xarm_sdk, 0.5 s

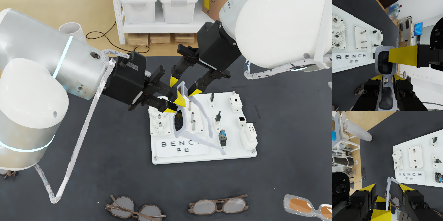R 569 -8 235, 1 54 -84, -2 -84 -54, 47. L 518 4 228, -1 -84 -55, 1 -55 84, 20. Camera 110 35 685, 65 -1 -76, -1 -100 0
right.set_servo_cartesian([568.5, -7.7, 235.3, -147.5, 0.3, -1.4])
right.set_gripper_position(477)
left.set_servo_cartesian([518.0, 4.0, 228.4, 123.1, 0.6, -0.2])
left.set_gripper_position(196)

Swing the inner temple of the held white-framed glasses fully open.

right.set_servo_cartesian([549.7, -5.3, 242.9, -147.7, 0.4, -1.6])
right.set_gripper_position(471)
left.set_servo_cartesian([517.2, 2.6, 230.2, 123.0, 0.5, -0.3])
left.set_gripper_position(0)
